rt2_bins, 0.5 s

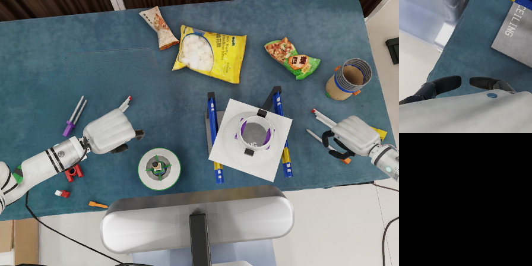R 330 -387 170, -18 38 -91, 90 44 0, 11, tips 3 103 112, -13 116 144, -18 69 92, -34 75 80, -50 77 69. L 395 149 246, -14 -30 -94, 42 -88 22, 30, tips -1 96 120, 17 124 146, 20 69 88, 37 74 78, 53 78 69. Camera 199 -6 1119, 22 -3 -97, -11 -99 0

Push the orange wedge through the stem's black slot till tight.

0 128 128 128 128 128 128 214 128 128 128 128 129 128 128 128 128 128 128 128 128 128 128 108 173 118 122 116 183 188 128 128 128 128 128 128 128 128 128 128 128 128 128 128 128
